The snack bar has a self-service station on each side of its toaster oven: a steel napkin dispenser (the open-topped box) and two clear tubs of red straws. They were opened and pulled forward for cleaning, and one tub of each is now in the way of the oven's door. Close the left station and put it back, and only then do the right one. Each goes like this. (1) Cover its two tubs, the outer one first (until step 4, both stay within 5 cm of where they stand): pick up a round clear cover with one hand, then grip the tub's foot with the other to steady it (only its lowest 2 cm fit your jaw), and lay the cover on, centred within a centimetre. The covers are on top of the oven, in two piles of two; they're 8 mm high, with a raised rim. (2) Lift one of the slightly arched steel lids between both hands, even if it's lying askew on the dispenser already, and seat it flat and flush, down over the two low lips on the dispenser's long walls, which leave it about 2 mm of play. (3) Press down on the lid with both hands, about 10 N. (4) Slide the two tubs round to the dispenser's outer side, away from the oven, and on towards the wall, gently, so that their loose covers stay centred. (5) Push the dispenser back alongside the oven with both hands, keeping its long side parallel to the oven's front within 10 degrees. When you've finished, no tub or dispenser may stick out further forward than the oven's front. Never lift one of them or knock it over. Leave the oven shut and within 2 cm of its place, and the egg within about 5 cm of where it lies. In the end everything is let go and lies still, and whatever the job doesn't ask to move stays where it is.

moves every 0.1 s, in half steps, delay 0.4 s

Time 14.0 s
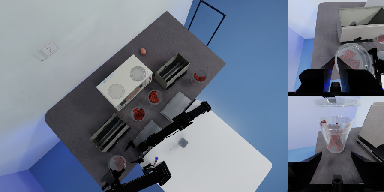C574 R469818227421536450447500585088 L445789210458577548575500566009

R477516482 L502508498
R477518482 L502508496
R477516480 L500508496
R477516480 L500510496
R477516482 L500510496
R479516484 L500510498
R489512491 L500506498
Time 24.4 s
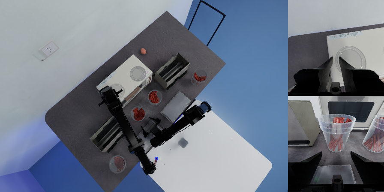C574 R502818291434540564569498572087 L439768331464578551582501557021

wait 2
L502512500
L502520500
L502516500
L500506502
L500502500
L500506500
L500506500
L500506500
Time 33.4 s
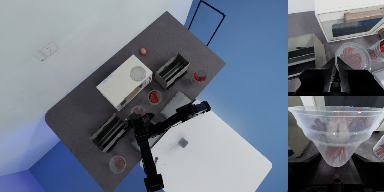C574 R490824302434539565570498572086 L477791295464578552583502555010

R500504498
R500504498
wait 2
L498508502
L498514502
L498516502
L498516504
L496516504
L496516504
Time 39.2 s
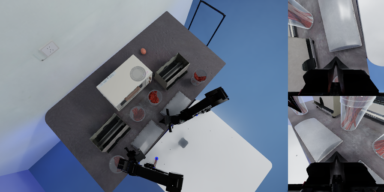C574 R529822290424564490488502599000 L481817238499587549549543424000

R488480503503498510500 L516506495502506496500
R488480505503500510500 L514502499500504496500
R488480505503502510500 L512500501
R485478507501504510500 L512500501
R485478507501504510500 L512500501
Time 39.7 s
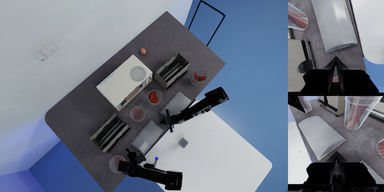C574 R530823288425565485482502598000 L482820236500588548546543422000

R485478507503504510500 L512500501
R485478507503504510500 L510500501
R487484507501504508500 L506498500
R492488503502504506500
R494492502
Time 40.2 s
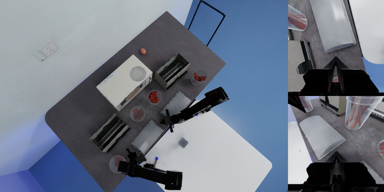C574 R530823288425564484481502598000 L482820235501588548545542422000

R498496500
hold
hold
hold
R496514496 L502514504
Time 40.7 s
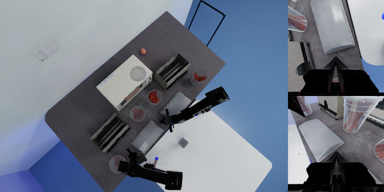C574 R528821289422561487483500599000 L483820236502588548546542422000

R493526491 L505524508
R493526491 L503526508
R491516491 L503520508
R489512489 L503516508
R493508491 L502510506
R493502491 L502504506
R491500491 L505502508
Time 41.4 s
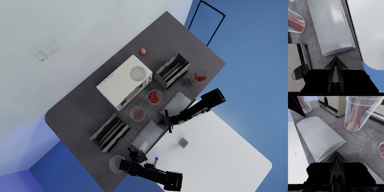C574 R527825288422562487483499599000 L485824237503587549545542422000

R494502494 L504504504
R497502492 L506502506
R493500485 L509502511
R493500485 L509500511
R495498484494496500500 L509500509504500496500
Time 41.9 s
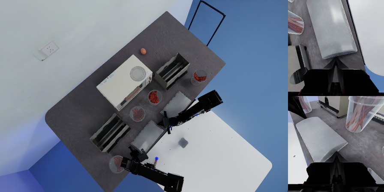C574 R525826286422561488484498599000 L486825239502588548545542421000

R497496482494494500500 L511500509506502494500
R497496482492494499500 L511498509506502494500
R497496482492494499500 L509498509506502494500
R497496482492494501500 L511498509506502494500
R497496482494494502500 L511498509506502494500
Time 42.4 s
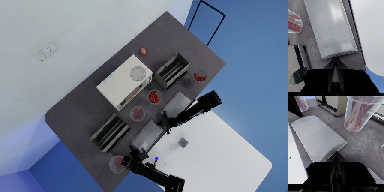C574 R524827287422562492486496599000 L486825239499589546545541421000

R497494482494494502500 L509498509506502494500
R499494482494494502500 L509498509506502494500
R499496482494494502500 L509496509506502496500
R499496482494494502500 L509496509506502496500
R499494482494494502500 L509496509506502496500
R499494482494494502500 L509496509506502494500
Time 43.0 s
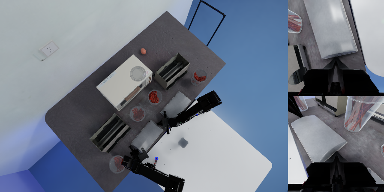C574 R524827287422562492487497599000 L486826239500589546546541421000

R499496482494494502500 L509496509504502494500
R497486484494492502500 L509486509504502496500
R497474484494492502500 L507478509506502496500
R493462487494492502500 L501466512506502496500
R482450493494494504500 L493458518
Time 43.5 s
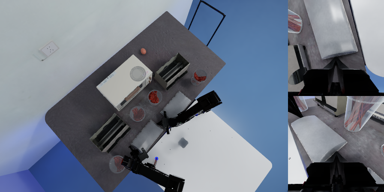C574 R524827287422562492487497599000 L486826239500589546546541421000

R476448496496494504500 L488456521
R476450498496494504500 L489458519
R483464491494492506500 L495474514
R489476483494492506500 L499490508
R492484479494492506500 L502496504
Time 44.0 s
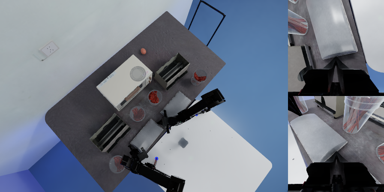C574 R524822289424564492487497599000 L485819241501588548545542421000

R492482479494492506500 L502496504
R490482479493492508500 L500496504
R490482479493492508500 L500496504
R489482481493494508500 L500496504
R489482481493494508500 L500496504
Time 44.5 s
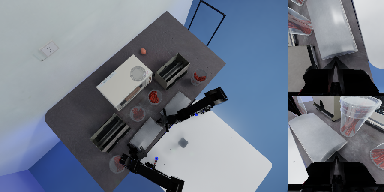C574 R522819290424564492488497599000 L484816243502588548545542421000

R489482481493494508500 L500496504
R491482481494494506500 L500496504
R491484481494494506500 L500496504
R491486481494494506500 L500496504
R491486481494494506500 L500496504
R488464477494494506500 L496484502
R486446473494494506500 L490474499
R490438473494494506500 L494462500
R496440478494494504500 L506456498
R495438482496496504500 L512450497502502494500
R495438482496496504500 L512446497502502494500
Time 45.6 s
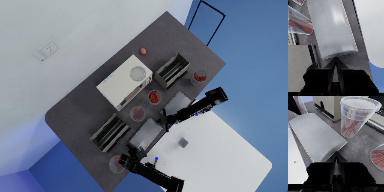C574 R521815289424564492487497599000 L482813242500588548546543422000

R493434481 L510440497502502494500
R491430483 L508436497502502494500
R489430481 L504436496503504492500
R487430481 L502436494503504492500
R479432482 L496436494505504492500
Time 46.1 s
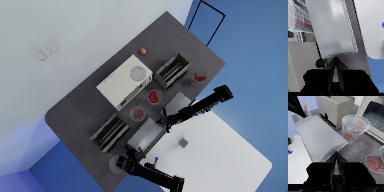C574 R521803287423563490485498599000 L480803241499588547545543422000

R473434484 L492436495505504492500
R463444489 L480442501505504492500
R454450493 L470446504505504492500
R442462498498500500500 L459456507507504492500
R436470497 L453464509505504492500
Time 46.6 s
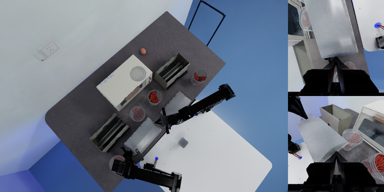C574 R517786285422562488484498599000 L476787238498589546545542421000

R434482499 L447474510503504492500
R432490501 L445480512502502494500
R430498503500498496500 L443488512502502494500
R432504501 L441494514502502494500
R434510501 L441500514502502494500
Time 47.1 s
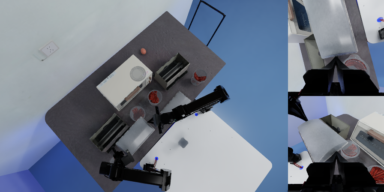C574 R502774285421561490487499599000 L461776239501588547545542421000

R436516499 L443502514
R436518499 L443504516
R438522499 L443508516
R442524500 L447510516
R446526500 L449512514
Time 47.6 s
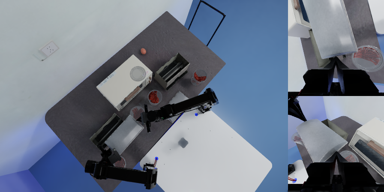C574 R484773288422561491488499599000 L444775241502588548545542421000

R450528498 L453514515
R456528499 L459514513498504496500
R474526496 L477510510
R480524495500498496500 L485510509
R480524495 L485510507
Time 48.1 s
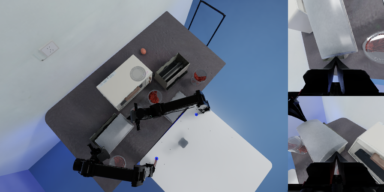C574 R469775290421561491488499599000 L429778244502587549545543422000

R478526494 L485512507
R486524495 L492510505
R490522495500496494500 L496510506
R490522495500496494500 L498510506
R490524493500498494500 L496510506
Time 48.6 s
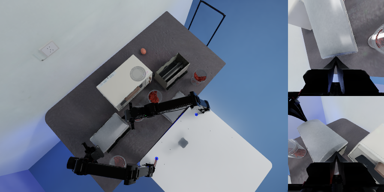C574 R462778291421561491488499599000 L421780245502587549544543421000

R490524493 L496510506
R490524493 L496510506
R494522494 L502508504
R501522492 L506506504
R503520492 L510506503
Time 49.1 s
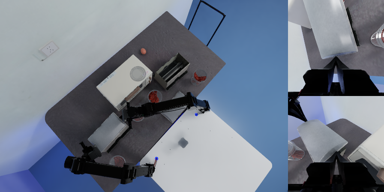C574 R458779292421561491488499599000 L418781246502587549544543421000

R503520492 L510506503
R503520492 L510506503
R503518490 L508504503
R505514490 L508504503
R503508492 L508504503
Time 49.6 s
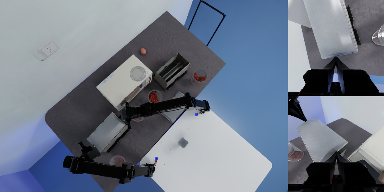C574 R457779292421561491488499599000 L417781246502587549544543421000

R501502492 L508502501
R501502492 L506502500
R501502492 L506502500
R501502492 L506502500
R501502492 L506502500
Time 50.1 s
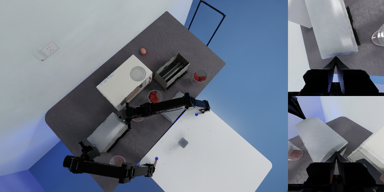C574 R458781293423563491488499599000 L417782246503587548544542421000

R501502490 L506502500
R501500492 L506502500
R499498492 L504502502
R499498492 L504502502
R499498492 L504502500
R499498492 L504502500
R499498492 L504502502
R499498492 L504502502
R502506494 L510506503
R506510494 L514508505
R506510496 L512506505
R502498496498498506500 L508498507
R498496494498498506500 L504502504
R496498494498498506500 L502506504
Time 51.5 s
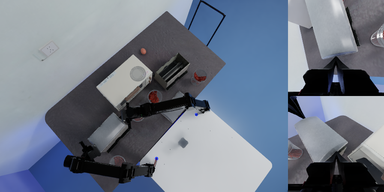C574 R459784293424565492488499599000 L418784246505588547545540420000

R494500494498498506500 L500510502
R494502494498498506500 L500512504
R494496494498498506500 L500506504
R494490494498498504500
R494486494 L500496502
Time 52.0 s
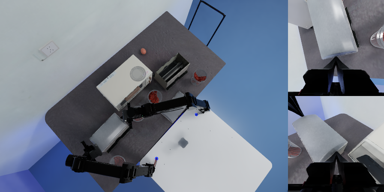C574 R460787293424564492488499599000 L419785247505588547545541420000

R496488494 L500496502
R496490494498498504500 L502496502
R497490492498498504500 L502496502
R497490492
R496490494
